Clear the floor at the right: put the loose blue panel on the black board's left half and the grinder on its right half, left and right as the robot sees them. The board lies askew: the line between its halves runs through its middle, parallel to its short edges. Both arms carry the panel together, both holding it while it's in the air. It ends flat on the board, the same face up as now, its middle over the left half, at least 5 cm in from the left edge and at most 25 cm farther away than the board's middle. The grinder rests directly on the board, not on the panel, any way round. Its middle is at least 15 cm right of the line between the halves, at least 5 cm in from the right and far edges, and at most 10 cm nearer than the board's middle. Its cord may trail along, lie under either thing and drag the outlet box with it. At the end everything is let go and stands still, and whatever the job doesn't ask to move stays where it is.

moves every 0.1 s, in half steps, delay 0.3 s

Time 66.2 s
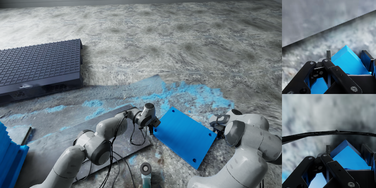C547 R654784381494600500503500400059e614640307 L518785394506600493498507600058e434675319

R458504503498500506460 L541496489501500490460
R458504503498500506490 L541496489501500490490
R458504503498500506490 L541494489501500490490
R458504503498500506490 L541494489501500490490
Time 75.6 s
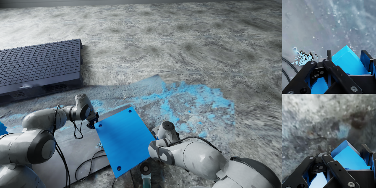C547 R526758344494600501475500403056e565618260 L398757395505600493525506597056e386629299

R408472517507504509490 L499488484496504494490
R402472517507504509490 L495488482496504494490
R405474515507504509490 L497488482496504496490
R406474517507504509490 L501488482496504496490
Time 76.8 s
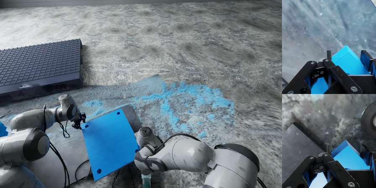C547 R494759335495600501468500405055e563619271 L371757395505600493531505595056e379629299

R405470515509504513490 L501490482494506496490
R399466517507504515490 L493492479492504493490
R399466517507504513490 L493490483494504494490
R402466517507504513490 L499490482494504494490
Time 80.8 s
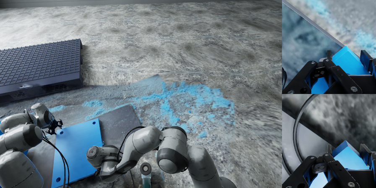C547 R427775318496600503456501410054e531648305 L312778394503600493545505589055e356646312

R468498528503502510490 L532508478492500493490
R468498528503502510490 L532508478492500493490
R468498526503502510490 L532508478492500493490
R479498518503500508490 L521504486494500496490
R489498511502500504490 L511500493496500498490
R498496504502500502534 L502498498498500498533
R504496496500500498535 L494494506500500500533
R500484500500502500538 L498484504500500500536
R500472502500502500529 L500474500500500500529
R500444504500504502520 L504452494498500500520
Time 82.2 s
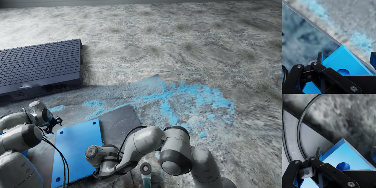C547 R429763317496600503452501412088e537640299 L311767396502600493545505589087e358642309

R568478479498526500500 L531458508
R562502479498524502500 L529466508
R559500482498524504500 L529464508
R562496480500524502500 L531464508
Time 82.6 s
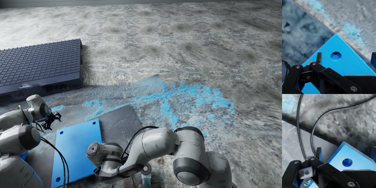C547 R440754313499600503437502423088e545631292 L316757398502600493545505589087e361638306

R562498479498524502500 L531464508
R562500480500524502494 L524474506
R564498481500524502494 L516480503
R562498477500524502495 L512486501
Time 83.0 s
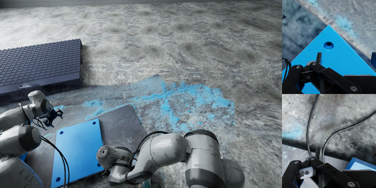C547 R454754308499600503424501435088e552625282 L322750401502600493545505589087e364636304

R560498476498524502495 L510490499
R562500480498524502495 L506494496
R562498480500524502500 L502500496
R560498478500522502500 L500500496
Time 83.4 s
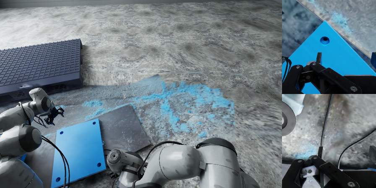C547 R468755303499600502413501450081e559620270 L325747402503600493545505589087e365635304

R560498476500522502500
R560500478498524502500
R562498480500524502500
R558498478500522500500
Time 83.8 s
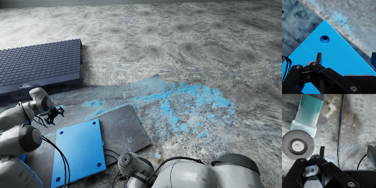C547 R482755299500600501406500466077e566618255 L325747401503600493544505589087e365635304

R550498480500520500500
R533498486498514502500
R525498492498510502500
R523498492498510500500
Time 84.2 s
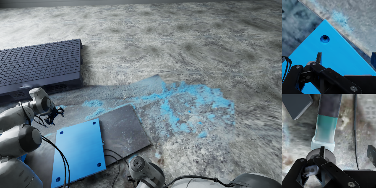C547 R495755294501600501402501482077e574619244 L325747401503600493544505589087e365635304

R521496492500510500500
R515496493502508502500
R512498495
R510498495500504500500
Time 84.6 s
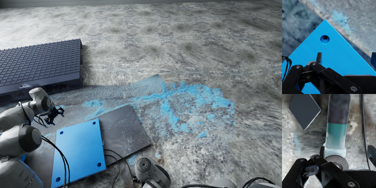C547 R501755293501600500400501490077e579620238 L325747401503600493545505589087e365635304

R508498497498506500500
R506496494
R508496495500504502500
R504496496
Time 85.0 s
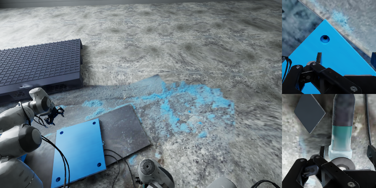C547 R505756292501600500400501494077e582621235 L325747401503600493545505589087e365635304

hold
R494498500e492502495
R494498502e492502495
R496500502
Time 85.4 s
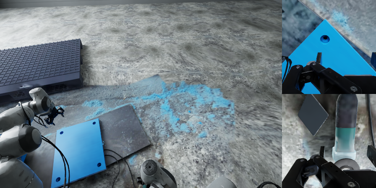C547 R507755291500600500400500496077e584622233 L325747401503600493545505589087e365635304

hold
hold
hold
R492524501
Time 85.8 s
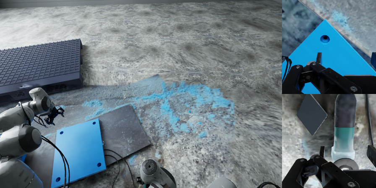C547 R506755291500600500400500496077e582622233 L325747401503600493545505589087e365635304

R484548505
R483570507500498500500
R487566507
R494552506
R496540504
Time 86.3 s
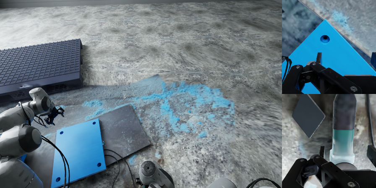C547 R504764291500600499400500495077e575620241 L325747401503600493545505589087e365635304

R498534504
R500532502
R500526502
R500520502
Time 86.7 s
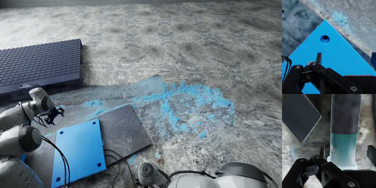C547 R503773292500600500400500495077e565618255 L325747401503600493545505589087e365635304

R500516502
R500514500
R500514502
R500512500
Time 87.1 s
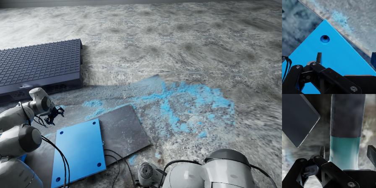C547 R503778292500600500400500495077e561619264 L325747401503600493545505589087e365635304

R502510502
R500502502500500500464
R500496502500500500464
R500496500500500500460
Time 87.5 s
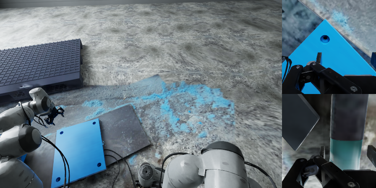C547 R503780292500600500400500495075e560620270 L325747401503600493545505589087e365635304

R504496502502500500460
R496498502502500502460
R496498502502500502460
R496498502502500500460
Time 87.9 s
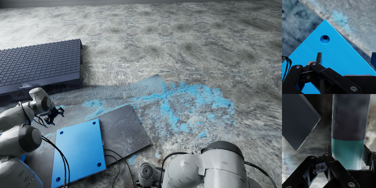C547 R503780292501600499400501495054e560620270 L325747401503600493545505589087e365635304

R496498502
R496498502
R496498502
R496498502
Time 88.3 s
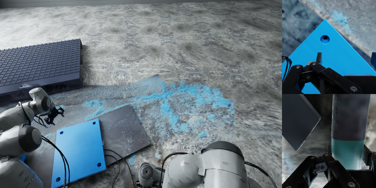C547 R503780292501600500400501495054e560620270 L325747401503600493545505589087e365635304

R496498502
hold
hold
hold
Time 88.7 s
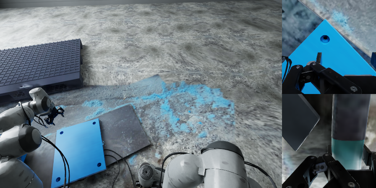C547 R503780292500600500400500495054e560620270 L325747401503600493545505589087e365635304

R502482502
R502464502
R498434502e547492359
R496418500
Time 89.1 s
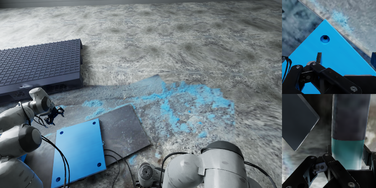C547 R503779292500600500400500495054e562619264 L325747401503600493545505589087e365635304

R488416529
R484420557496498502490
R476452574496496502490
R477478572498494500490
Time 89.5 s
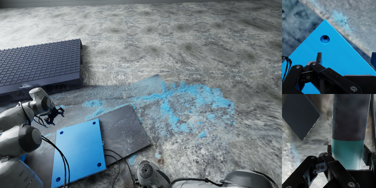C547 R502764293501600502400501494054e568619247 L325747401503600493545505589087e365635304

R477496564498494498490
R473496564498494500490
R473494570500494500490
R475498568500494500490
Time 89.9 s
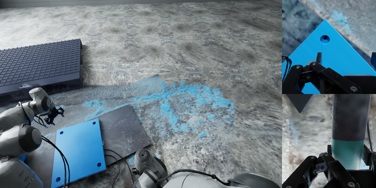C547 R498758308500600500400500491054e568619249 L325747401503600493545505589087e365635304

R475500568500494500490
R473498570500494500490
R473498568500494500490
R475498568498494500490
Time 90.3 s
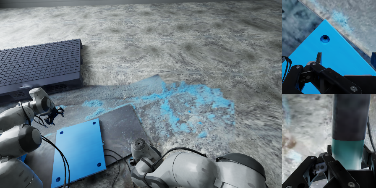C547 R493758322500600500401500486054e564619264 L325747401503600493545505589087e365635304

R475498568498494500490
R475496570500494498490
R475498570
R475498568500494498490
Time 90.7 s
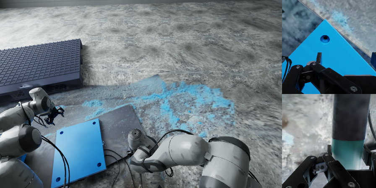C547 R488758336500600500402500482054e562621279 L325747401503600493545505589087e365635304

R475498566500492500490
R475496566498494500490
R475496568498494500490
R475496568500494498490
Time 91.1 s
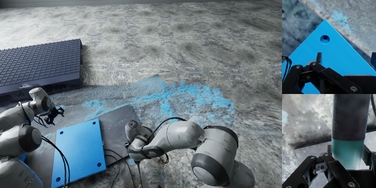C547 R483758350500600500403500477054e562625293 L325747401503600493545505589087e365635304

R473498568500494500490
R475498564500494500490
R475496566498492500490
R475496568500492498490
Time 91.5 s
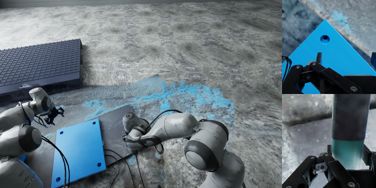C547 R478759364500600500404500474054e560631303 L325747401503600493545505589087e365635304

R473496566498494498490
R473496566498494500490
R477496566
R477496568500496500490
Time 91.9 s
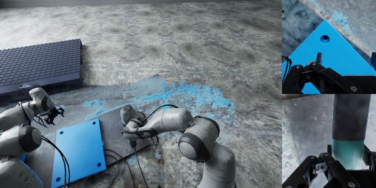C547 R473759378500600501405500469054e557639312 L325747401503600493545505589087e365635304

R475496566
R473508562
R477520562
R478526559
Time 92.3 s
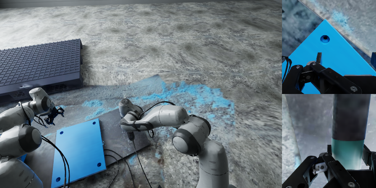C547 R468759392500600501406500467054e553648320 L325747401503600493545505589087e365635304

R486512533
R491514517
R495520508
R495532514
